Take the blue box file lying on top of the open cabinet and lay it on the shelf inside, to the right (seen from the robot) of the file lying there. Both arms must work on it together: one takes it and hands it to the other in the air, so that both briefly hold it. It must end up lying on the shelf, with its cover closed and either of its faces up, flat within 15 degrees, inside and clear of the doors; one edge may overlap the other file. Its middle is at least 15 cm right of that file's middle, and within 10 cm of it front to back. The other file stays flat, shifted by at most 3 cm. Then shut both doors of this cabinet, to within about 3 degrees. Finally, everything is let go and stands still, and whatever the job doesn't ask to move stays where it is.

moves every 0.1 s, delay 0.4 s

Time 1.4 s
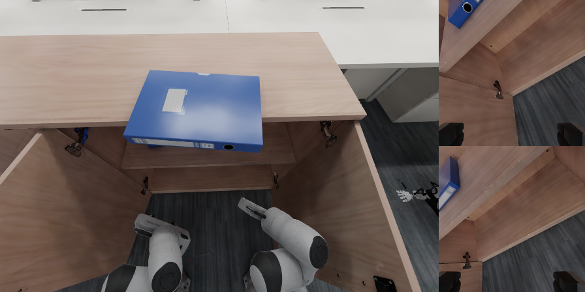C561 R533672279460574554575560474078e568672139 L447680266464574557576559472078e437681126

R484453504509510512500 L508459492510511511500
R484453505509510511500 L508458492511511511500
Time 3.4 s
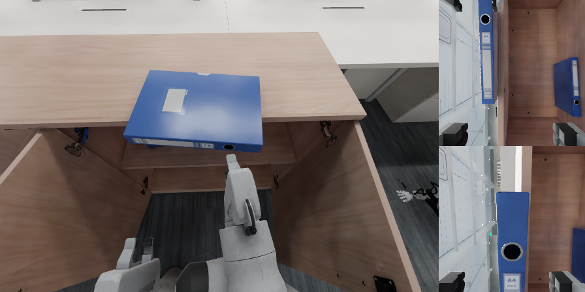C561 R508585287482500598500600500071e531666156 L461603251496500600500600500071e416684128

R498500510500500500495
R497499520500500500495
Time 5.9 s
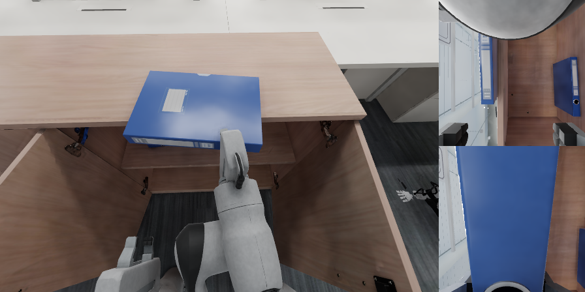C561 R505585305482500598500600500035e531659169 L461603251496500600500600500071e416683128

R500481475500498500490
R500490469500497500490
R499499465500495501490
R500501465500495501490
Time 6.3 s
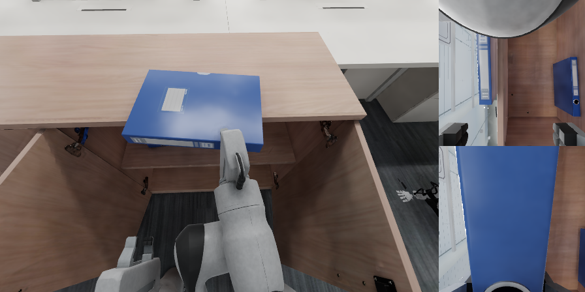C561 R505581302481500598501600500035e531659169 L461603251496500600500600500071e416683128

R501502466500496500490
R501502466500496500490
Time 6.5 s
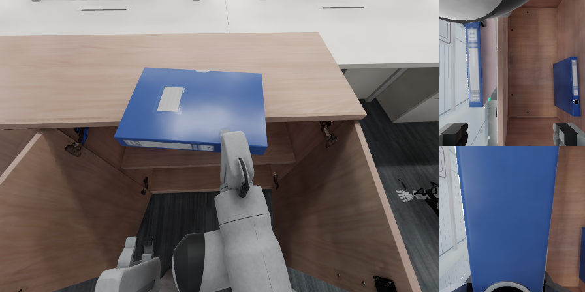C561 R505578296479500598501600500035e532660166 L461603251496500600500600500071e416683128

R500502465500496500490
R501502465500497500490
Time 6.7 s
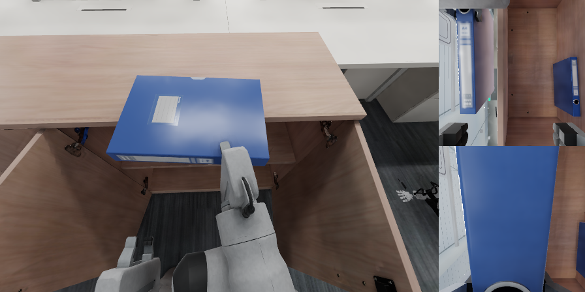C561 R505578288475500597500600500035e534662161 L461603251496500600500600500071e416683128

R501509469
R500516472
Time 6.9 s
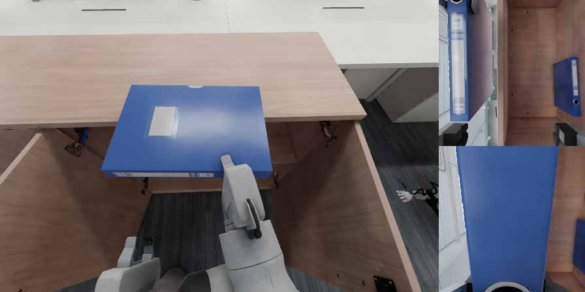C561 R505578281473500596500600500035e536664156 L461603251496500600500600500071e416683128

R500527481
R501532488
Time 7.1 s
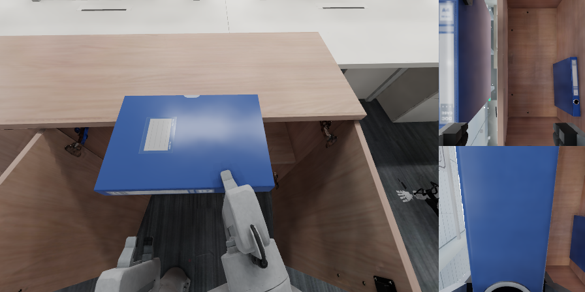C561 R505578274470500596500600500035e537667151 L461603251496500600500600500071e416683128

R501533496
R500527500
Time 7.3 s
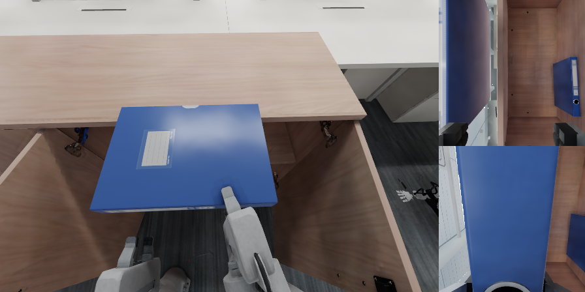C561 R505580268470500596501600500035e537670146 L461603251496500600500600500071e416683128

R500521500
R501511500
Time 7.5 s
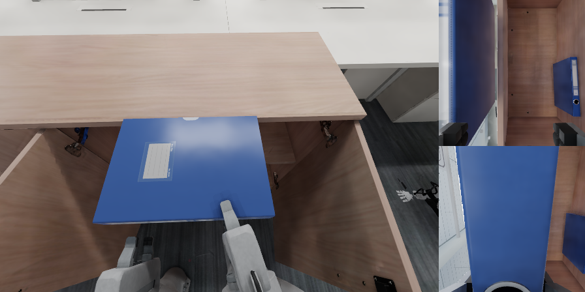C561 R505587265471501596500600499035e538675142 L461603251496500600500600500071e416683128

R500509499
R499510499
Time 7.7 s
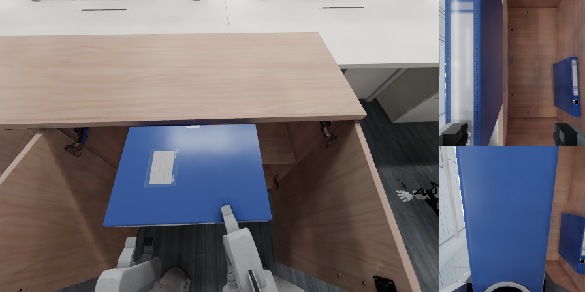C561 R505593265470500596500600500035e538677139 L461603251496500600500600500071e416683128

R500512500
R500510499
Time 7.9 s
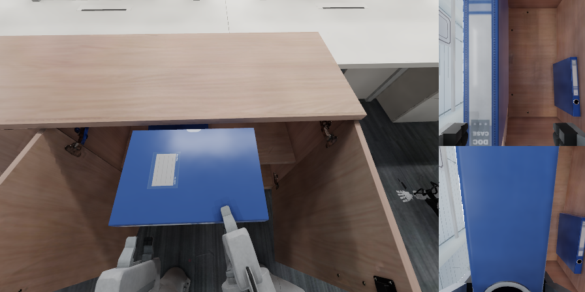C561 R505596265471500596500600500035e539679138 L461603251496500600500600500071e416683128

R500507499
R500507500
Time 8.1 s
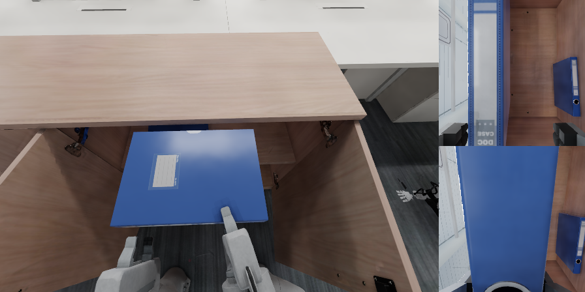C561 R505598265470500596500600500035e539679137 L461603251496500600500600500071e416683128

R500508500
R500508500
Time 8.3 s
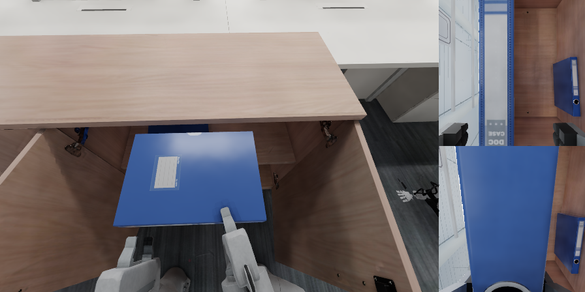C561 R505600265471500596500600500035e539680136 L461603251496500600500600500071e416683128

R500505499
R500502499
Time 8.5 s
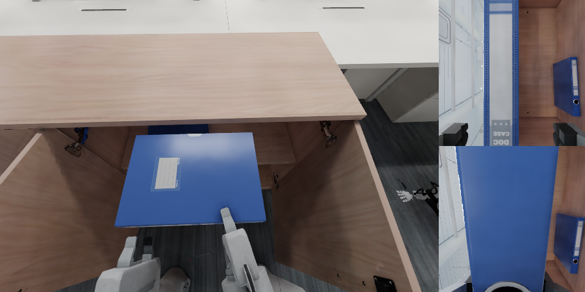C561 R505601265470500596500600500035e540681136 L461603251496500600500600500071e416683128

hold
hold
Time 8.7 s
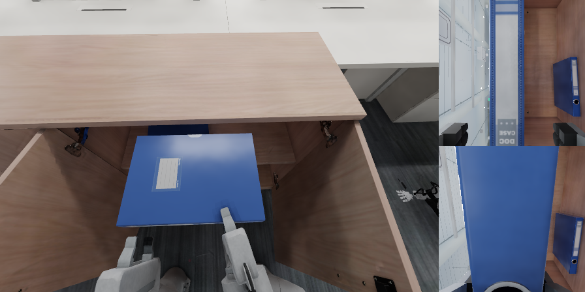C561 R505603265471500596500600500035e540681135 L461603251496500600500600500071e416683128

L499500509500500500495
L499500517500500500495
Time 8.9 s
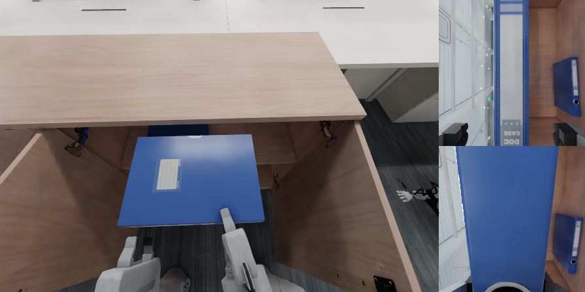C561 R505603265470500596500600500035e540682135 L461603251496500600500600500071e416683128

L499500515
L499499511501500500496
L498499508
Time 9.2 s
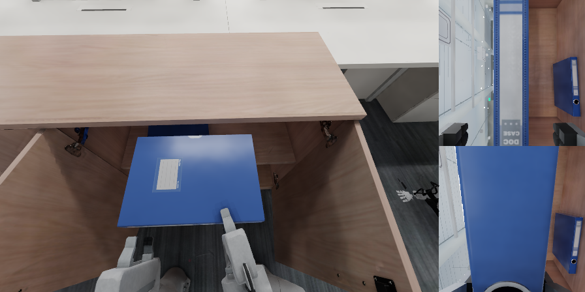C561 R505603265470500596500600500035e540682135 L461603252496500600500600500069e416682129

L498500512
L499500512500500500507
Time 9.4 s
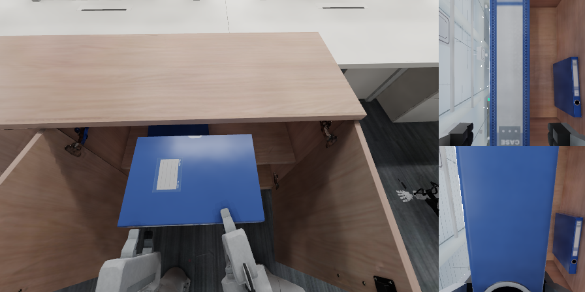C561 R505603265470500596500600500035e540682135 L461603257497501600499600499065e417681130

L499499508
L499498506
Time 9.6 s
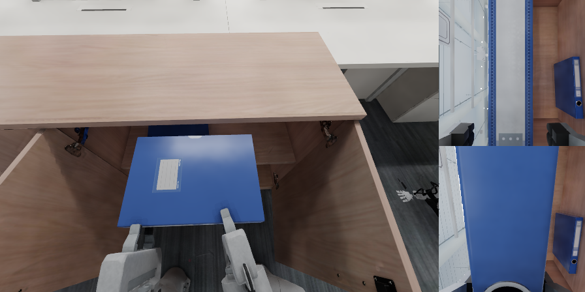C561 R505603265470500596500600500035e540682135 L461603258496500600499600500054e418679131

L499499507
L499499508
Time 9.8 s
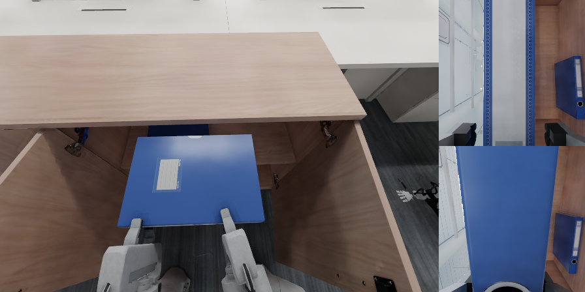C561 R505603265470500596500600500035e540682135 L461603261497500600499600500058e418678132

L499499506
L499499503501500500460
